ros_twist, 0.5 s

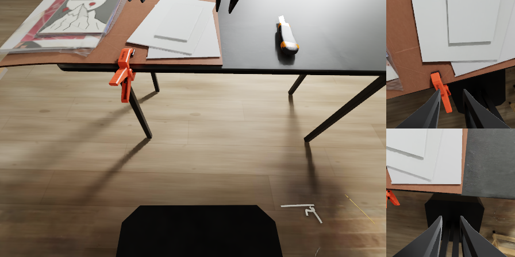R 617 -43 140, 1 11 -99, 0 -99 -11, 24. L 677 152 134, -2 -5 -100, -30 -95 5, 30. Base. Camera 218 24 317, 51 0 -86, 0 -100 0

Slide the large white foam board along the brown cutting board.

right_twist: {linear: {x: 0.000, y: 0.000, z: -0.001}, angular: {x: 0.00, y: 0.00, z: 0.00}}
right_gripper: {position: 0.024}
left_twist: {linear: {x: 0.000, y: 0.000, z: 0.000}, angular: {x: 0.00, y: 0.00, z: 0.00}}
left_gripper: {position: 0.030}
cmd_vel: {linear: {x: 0.049, y: 0.005}, angular: {z: 0.000}}
